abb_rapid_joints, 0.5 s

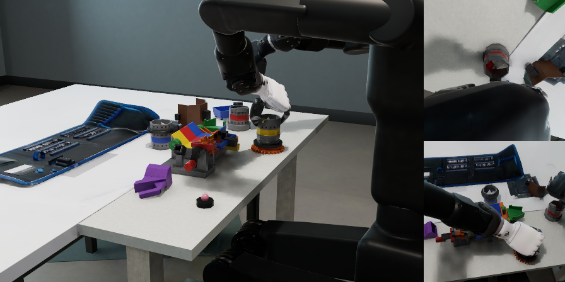R joints -57 -40 54 -8 -63 16 60, 525 -207 137, 21 -27 -94, 79 62 0, 66, tips -34 76 169, -36 157 179, -33 94 115, -52 95 113, -70 99 108. L joints -93 18 -124 7 57 4 32, 383 -86 75, 39 -34 -86, -66 -75 -1, 57, tips 3 82 166, 5 157 179, 14 99 111, 32 102 111, 50 107 111. Camera -226 1169 466, 50 -81 -30, -85 -53 0
T_ROB_R: MoveAbsJ [-56.8,-40.5,54.2,-8.2,-62.8,15.6,60.0], vmax, fine, tool0;
T_ROB_R: g_MoveTo 65.6;
T_ROB_R: Set_thumb [-33.6,75.6,169.4];
T_ROB_R: Set_index [-36.1,156.8,178.6];
T_ROB_R: Set_middle [-33.2,93.7,115.2];
T_ROB_R: Set_ring [-51.9,94.7,112.6];
T_ROB_R: Set_little [-70.2,98.7,108.5];
T_ROB_L: MoveAbsJ [-92.7,18.1,-124.3,6.8,56.7,4.4,31.7], vmax, fine, tool0;
T_ROB_L: g_MoveTo 57.5;
T_ROB_L: Set_thumb [2.9,81.6,165.9];
T_ROB_L: Set_index [4.9,157.0,178.9];
T_ROB_L: Set_middle [13.5,99.0,111.3];
T_ROB_L: Set_ring [32.1,102.1,110.7];
T_ROB_L: Set_little [49.7,107.2,110.6];

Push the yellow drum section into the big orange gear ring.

T_ROB_R: g_MoveTo 68.7;
T_ROB_R: Set_index [-36.1,156.5,178.6];
T_ROB_L: MoveAbsJ [-91.7,19.7,-121.9,3.5,56.4,5.4,26.2], vmax, fine, tool0;
T_ROB_L: g_MoveTo 12.0;
T_ROB_L: Set_index [4.9,156.4,178.9];
